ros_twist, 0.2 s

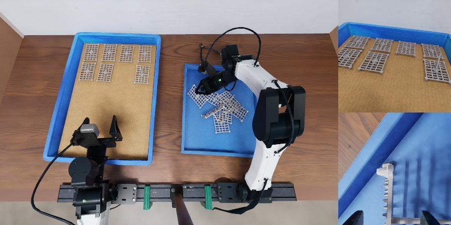R 421 -109 62, 2 58 -81, 54 -69 -48, 36. L 240 262 198, 100 3 -8, 4 -100 9, 92. Camera 55 28 794, 34 0 -94, 0 -100 0

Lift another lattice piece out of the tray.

right_twist: {linear: {x: -0.003, y: 0.002, z: 0.003}, angular: {x: 0.02, y: 0.02, z: -0.02}}
right_gripper: {position: 0.000}
left_twist: {linear: {x: 0.000, y: 0.000, z: 0.000}, angular: {x: 0.00, y: 0.00, z: 0.00}}
left_gripper: {position: 0.092}
